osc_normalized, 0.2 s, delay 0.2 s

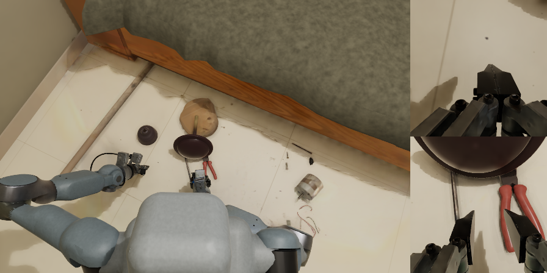R 337 -7 96, 64 9 -77, 15 -99 1, 31. L 369 244 81, 35 -32 -88, -23 -94 25, 0. Camera 33 -37 1484, 33 0 -94, 2 -100 0

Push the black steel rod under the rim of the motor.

[-0.004, -0.007, 0.002, 0.000, 0.000, 0.000, 0.36, 0.000, 0.000, 0.000, 0.000, 0.000, 0.000, 1.00]
